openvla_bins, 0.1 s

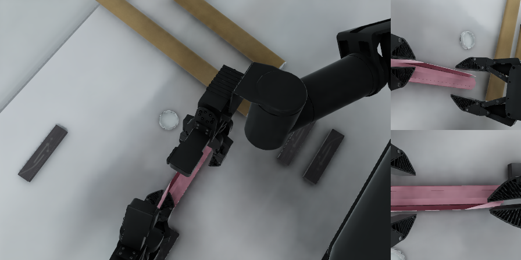R 7 50 827, -11 45 89, -85 -51 15, 57. L -68 144 775, 25 -44 86, 93 34 -10, 12. Camera 844, 0 -29 -96

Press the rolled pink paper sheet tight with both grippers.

129 130 133 128 128 128 133 130 129 131 128 128 128 28
